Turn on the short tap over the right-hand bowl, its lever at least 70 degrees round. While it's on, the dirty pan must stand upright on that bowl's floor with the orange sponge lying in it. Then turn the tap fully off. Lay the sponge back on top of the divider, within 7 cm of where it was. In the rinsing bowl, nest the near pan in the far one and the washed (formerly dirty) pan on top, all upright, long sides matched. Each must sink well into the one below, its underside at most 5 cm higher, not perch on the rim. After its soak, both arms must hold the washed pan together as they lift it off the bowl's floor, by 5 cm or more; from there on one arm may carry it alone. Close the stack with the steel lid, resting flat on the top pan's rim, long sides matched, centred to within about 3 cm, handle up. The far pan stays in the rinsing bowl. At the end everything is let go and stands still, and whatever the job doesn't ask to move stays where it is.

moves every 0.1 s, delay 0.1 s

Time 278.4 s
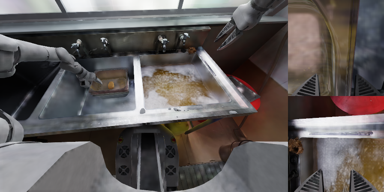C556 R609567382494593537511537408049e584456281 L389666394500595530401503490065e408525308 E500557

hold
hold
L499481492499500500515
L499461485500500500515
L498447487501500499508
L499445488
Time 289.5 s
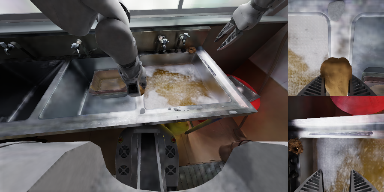C556 R609567382494593537511537408049e584456281 L495604330508596526401510492043e438454281 E500557

L500507499
L501507499
L501507500
L500506500
L500505500
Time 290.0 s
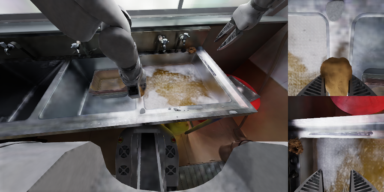C556 R609567382494593537511537408049e584456281 L495606329507596526401510491043e439455283 E500557

L501505500
L501505499
L500504499
L500504500
L500504500
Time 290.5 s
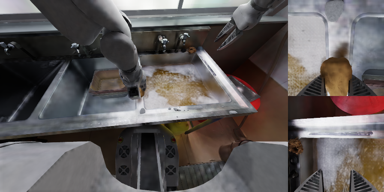C556 R609567382494593537511537408049e584456281 L494608329507596526401510491043e440456285 E500557

L501503500
L501503500
L501503500
L501503500
L501504500
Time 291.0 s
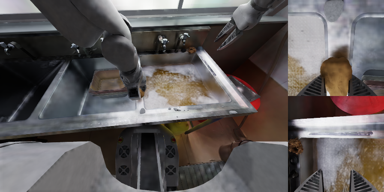C556 R609567382494593537511537408049e584456281 L494610330507596526401510491043e441457286 E500557

L500504500
L500504499
L501503499
L501502500
hold
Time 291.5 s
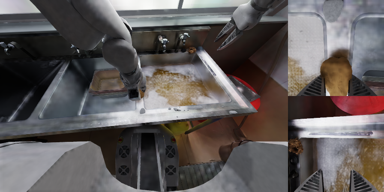C556 R609567382494593537511537408049e584456281 L494611329507596526401510491043e442457287 E500557

hold
hold
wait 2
L500500500500500500538
L500500500500500500538
L500500500500500500522
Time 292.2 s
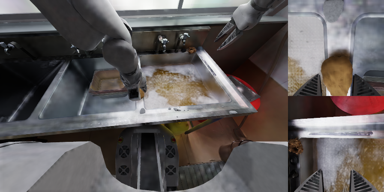C556 R609567382494593537511537408049e584456281 L495611330507596526401510491067e442457287 E500557

hold
hold
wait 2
L499476500
L499452500
L486445512502504499500
